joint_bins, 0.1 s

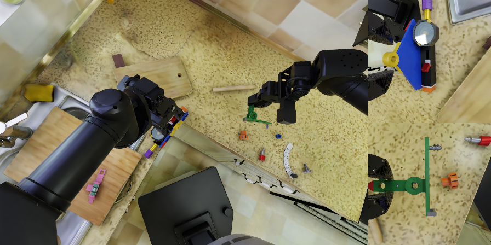R joints -92 -65 106 -81 13 -43 62, 433 -370 87, -1 9 -100, 50 86 7, 22. L joints -100 19 -116 -72 -150 14 66, 454 -19 143, -24 -28 -93, 55 -83 11, 46. Camera 363 79 799, 13 -20 -97, -36 -92 14

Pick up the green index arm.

128 128 128 127 126 130 129 0 128 128 128 128 130 128 128 110
